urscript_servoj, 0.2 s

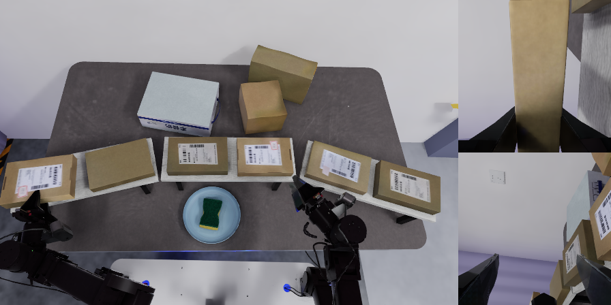R joints -2 30 25 6 -39 81, 253 -208 282, 81 59 1, 9 -10 -99, 73. L joints 71 52 21 25 61 96, 224 494 218, 98 17 -7, -7 -2 -100, 31. Camera -13 0 1041, 42 -4 -91, 0 -100 4
servoj([-0.0349, 0.5265, 0.4418, 0.1134, -0.6721, 1.4222]) # right
rq_move(53) # right
servoj([1.2455, 0.9142, 0.3623, 0.4350, 1.0705, 1.6695]) # left
rq_move(168) # left

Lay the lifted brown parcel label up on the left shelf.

servoj([-0.0351, 0.5260, 0.4418, 0.1130, -0.6711, 1.4222]) # right
rq_move(52) # right
servoj([1.3069, 0.9409, 0.2735, 0.5536, 1.0409, 1.6713]) # left
rq_move(200) # left
